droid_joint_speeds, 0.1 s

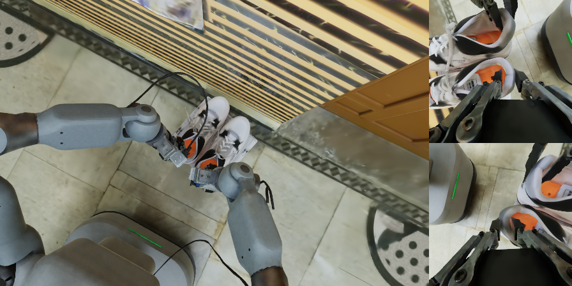R joints -114 -61 60 103 66 -5 -49, 387 -95 419, -18 31 -93, 95 31 -8, 22. L joints 123 66 -73 -97 -65 10 45, 417 -7 419, -14 -40 -91, -94 35 -1, 23. Camera 456 -110 1473, 6 3 -100, 47 -88 0

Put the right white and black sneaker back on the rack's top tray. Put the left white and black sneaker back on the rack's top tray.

[0.00, 0.00, 0.00, 0.00, 0.00, 0.00, 0.00, 1.00, 0.00, 0.00, 0.00, 0.00, 0.00, 0.00, 0.00, 1.00]
